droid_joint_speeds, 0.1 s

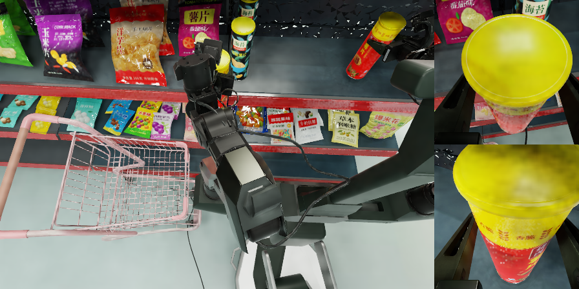R joints 28 96 -50 -33 -4 -3, 413 -137 175, 87 40 -30, 42 -91 0, 66. L joints 23 50 -35 5 -30 14, 232 349 215, 92 -11 -37, -14 -99 -5, 67. Camera -204 308 693, 41 4 -91, 7 -100 -1

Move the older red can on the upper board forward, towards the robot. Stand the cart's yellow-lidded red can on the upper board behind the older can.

[0.00, -0.18, 0.23, -0.07, 0.08, 0.01, 0.75, -1.31, 0.17, -0.02, -0.24, 1.00, -0.30, 0.75]
